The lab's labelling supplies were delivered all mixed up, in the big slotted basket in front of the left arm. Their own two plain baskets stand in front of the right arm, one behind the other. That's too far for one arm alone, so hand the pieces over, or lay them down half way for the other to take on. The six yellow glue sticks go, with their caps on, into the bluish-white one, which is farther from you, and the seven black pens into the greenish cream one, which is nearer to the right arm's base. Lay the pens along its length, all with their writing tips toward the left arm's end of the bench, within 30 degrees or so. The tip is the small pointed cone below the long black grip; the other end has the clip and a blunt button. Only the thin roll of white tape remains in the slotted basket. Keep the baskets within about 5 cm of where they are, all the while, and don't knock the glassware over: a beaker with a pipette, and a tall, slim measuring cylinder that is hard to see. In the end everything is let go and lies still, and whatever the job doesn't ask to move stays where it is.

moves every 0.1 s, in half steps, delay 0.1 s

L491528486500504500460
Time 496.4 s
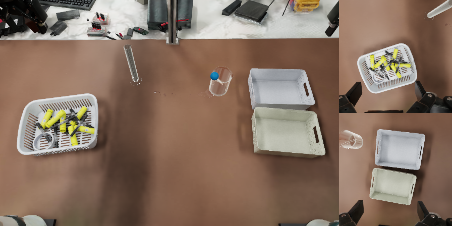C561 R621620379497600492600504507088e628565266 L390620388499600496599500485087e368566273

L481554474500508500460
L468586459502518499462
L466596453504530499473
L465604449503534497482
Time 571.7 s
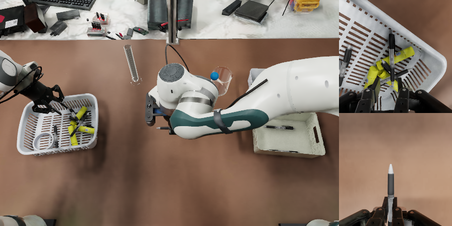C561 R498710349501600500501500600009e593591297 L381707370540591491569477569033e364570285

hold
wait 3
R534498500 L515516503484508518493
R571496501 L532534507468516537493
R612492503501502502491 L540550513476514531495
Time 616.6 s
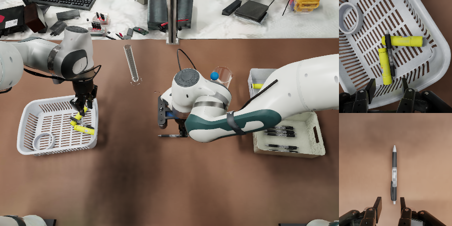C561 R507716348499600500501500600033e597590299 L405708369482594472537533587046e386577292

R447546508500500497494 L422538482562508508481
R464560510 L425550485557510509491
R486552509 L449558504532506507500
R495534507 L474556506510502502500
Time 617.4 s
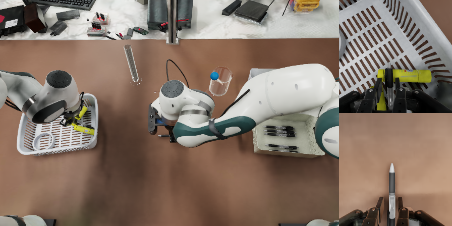C561 R498731349500600500501500600026e589602304 L388724367475596511541500591025e383573287

L498510504
L500502503
hold
hold
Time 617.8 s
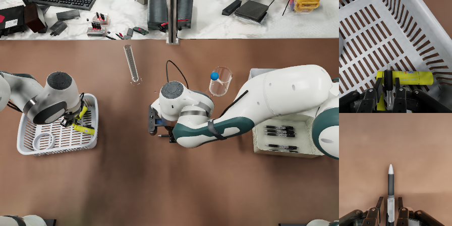C561 R498732350500600500501500600026e588603305 L387726367475596511541500591025e384574288

R500498500500500500474 L500500503500500500474
R500498500500500500474 L500500503500500500474
R502500499500500500477 L500500500500500500477
R502500499500500500487 L500500500500500500486
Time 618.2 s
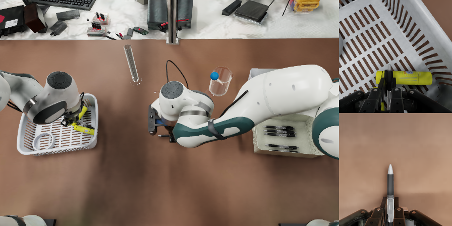C561 R498732350500600500501500600012e589603305 L387726368476596511541500591014e383574288

R502484499500500500491 L499484496500500500486
R502468499500500500491 L497466490500500500486
R502452499500500500491 L496442483
R502450496 L495432478
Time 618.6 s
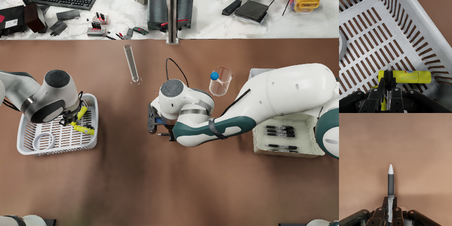C561 R498728350500600501501499600010e589601303 L387721367476596511541500591014e380571284

R502442496 L494418474
R503430497 L491406471
R503434497 L491414474
R503448497 L492434478
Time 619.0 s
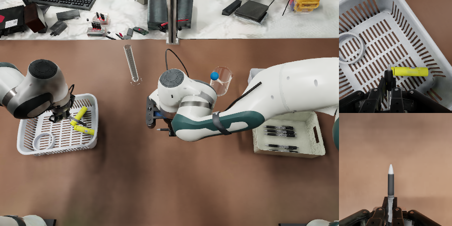C561 R498715350500600501501499600009e592595300 L386703362476596511541499591014e369565271

R500482497 L498476488
R502496499 L500496497
hold
hold
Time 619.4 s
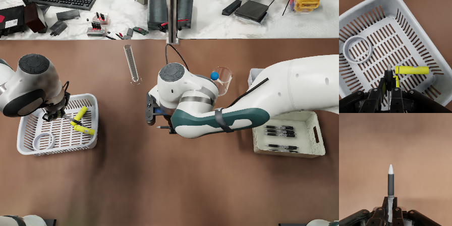C561 R498710350500600501501499600009e593592299 L385698360476596511541500591014e364564265

hold
hold
R529498497 L534502497501508502490
R561498495 L569504495500514500490
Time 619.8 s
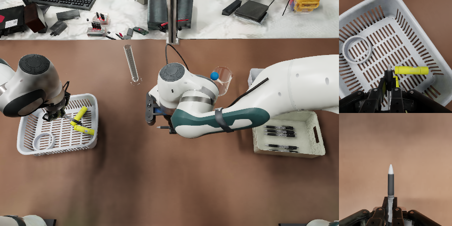C561 R499710350500600500501500600009e595591298 L386698360476596511542500591014e364564265

R600494492500502500491 L606510489497542497490
R615490487 L616512492495566494490
R619490483500502503491 L616512489494576492490
R618492485500504503491 L613510489492578494490
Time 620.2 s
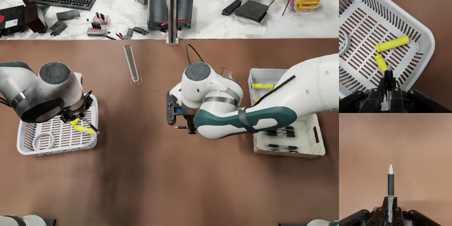C561 R519709349501600500502500600009e605582293 L408699358484597518573500568014e370564267

R618494485 L616512492491578495490
R616494486500502500491 L616512492490580498490
R616492486 L617512490490580498490
R616492486501502502491 L617510490490578498490
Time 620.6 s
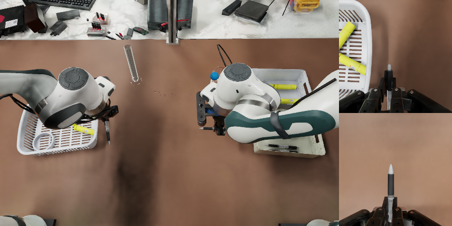C561 R545708346500600500504500600009e614572281 L433702356497598518599501513014e378566270

R615492487501504502491 L616510492490578501490
R616492486 L617510490491580502490
R615492487500502500491 L619510489490580503490
R616492489500504500491 L614510490490578503490
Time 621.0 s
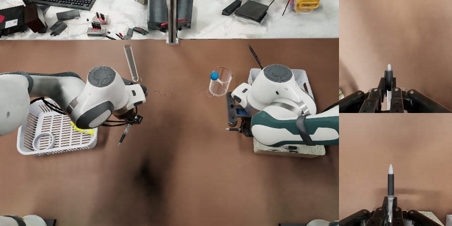C561 R570706344500600500507500600009e619566267 L458704353505599511588501452014e389570276

R616492489 L614510493491578505490
R616494489501502502491 L616510492492578506490
R613508489 L617512490494580508490
R612522490501502502491 L614516493495580509490
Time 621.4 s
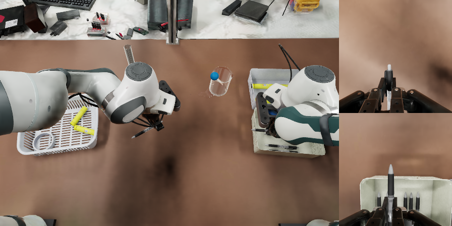C561 R595705342500600500509500600009e620564257 L483706351505600503544500410014e401579284

R590558492 L607544494496566508490
R570582496 L600566495498552507490
R534588500 L568590497500526503490
R517572504 L543592501
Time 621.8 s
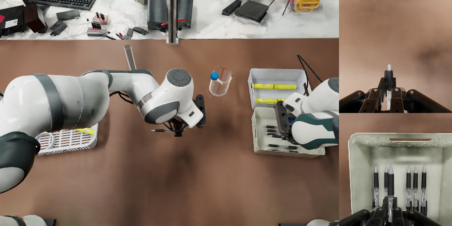C561 R612718339499600500510500600009e624565263 L504717348500600500500500400014e414593292

R501544504 L514566504
R500530503 L508544504
R503520503 L503522500
R500516503 L503518500
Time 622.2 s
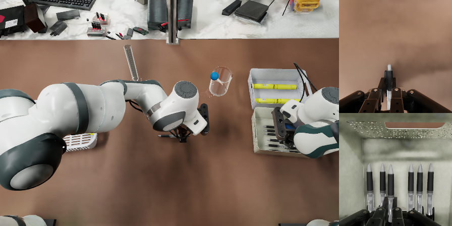C561 R614728340500600500510500600009e629568276 L508730349500600500499500400014e420602295

R498508501 L501510502
L500504500
L500504500
L500504500
